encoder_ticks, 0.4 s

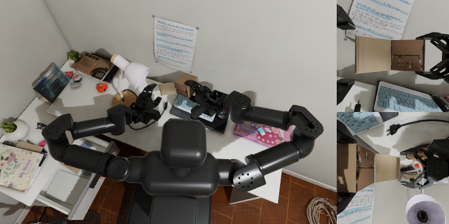R joints -118 -65 122 -140 -13 20 5, 445 -42 188, 61 72 -34, 26 22 94, 81. L joints 81 103 63 -146 16 29 20, 458 112 149, 81 -58 -9, -26 -22 -94, 93. Camera -164 47 1064, 47 1 -88, 3 -100 1
700,1303,3434,457,1897,2276,2102,81,2974,3225,2761,383,2230,2383,2276,93

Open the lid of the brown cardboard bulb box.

700,1303,3434,457,1897,2276,2102,75,2970,3148,2752,334,2228,2351,2259,92
